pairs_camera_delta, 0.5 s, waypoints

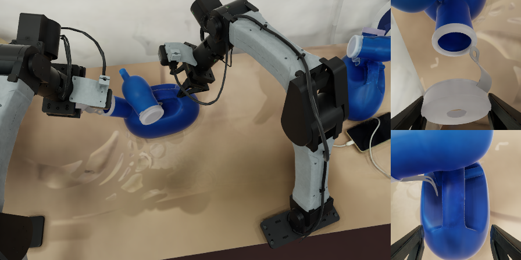R -44 -121 767, -63 48 61, -28 -87 40, 69. L -267 -75 691, 4 10 99, -8 99 -10, 62. Camera 803, 3 -42 -91

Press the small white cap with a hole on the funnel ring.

R: position x=-9 y=+10 z=+14 rotation rx=+0.1 ry=-0.3 rz=+0.2 grip=-1 | L: position x=+17 y=+6 z=+20 rotation rx=+0.2 ry=-0.1 rz=+0.1 grip=-41
